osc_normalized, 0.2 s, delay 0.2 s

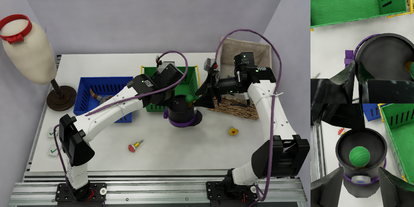R 283 -157 270, 13 91 -39, 95 -22 -20, 52. L 299 -52 228, 60 -25 -76, -18 -97 18, 5. Camera -162 3 941, 53 0 -85, -1 -100 0

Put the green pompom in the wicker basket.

[-0.007, 0.066, -0.031, 0.008, -0.009, -0.016, -0.08, 0.000, 0.000, 0.000, 0.000, 0.000, 0.000, 1.00]
